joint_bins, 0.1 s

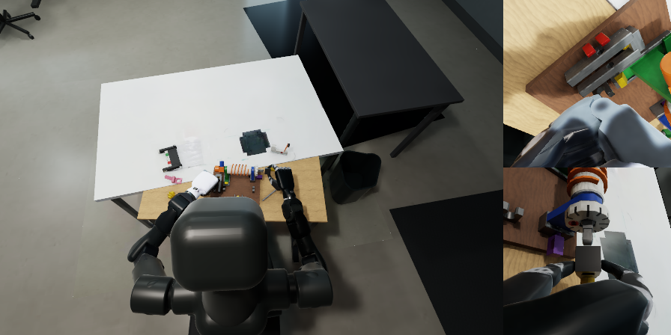R joints -15 -16 14 -5 -48 7 0, 503 -150 96, 56 64 -53, 72 -6 69, 25, tips -22 106 164, -24 151 181, -27 98 112, -46 102 113, -63 103 107. L joints -29 30 -27 -22 59 3 -41, 438 95 76, 0 -41 -91, 74 -61 28, 0, tips 47 118 156, 48 146 158, 42 111 103, 62 113 95, 77 117 89. Camera -27 -37 1125, 47 -3 -88, -4 -100 2

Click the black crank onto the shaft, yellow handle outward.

128 129 128 128 127 129 127 0 128 128 128 128 128 128 128 128 128 128 128 128 128 128 128 123 123 116 129 143 124 122 0 128 128 128 128 128 128 128 128 128 128 128 128 128 128 128
